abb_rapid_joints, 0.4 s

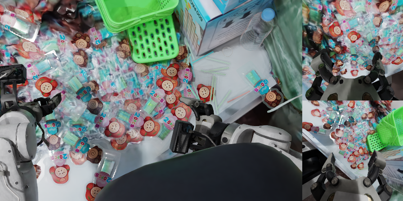R joints -111 -49 73 -130 -89 -21 27, 297 -94 195, 56 60 -57, 83 -46 32, 105. L joints 82 -78 -84 -106 76 -1 -70, 454 246 166, 55 -9 -83, -15 -99 0, 120. Camera 181 8 1123, 19 -5 -98, -27 -96 0
T_ROB_R: MoveAbsJ [-110.7,-48.8,72.5,-129.9,-88.7,-21.1,27.1], vmax, fine, tool0;
T_ROB_R: g_MoveTo 105.0;
T_ROB_L: MoveAbsJ [81.7,-77.8,-84.4,-105.6,75.7,-0.6,-70.0], vmax, fine, tool0;
T_ROB_L: g_MoveTo 120.2;

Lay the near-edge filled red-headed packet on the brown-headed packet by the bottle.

T_ROB_R: MoveAbsJ [-96.3,-51.8,60.4,-125.7,-90.9,-34.1,36.1], vmax, fine, tool0;
T_ROB_R: g_MoveTo 96.5;
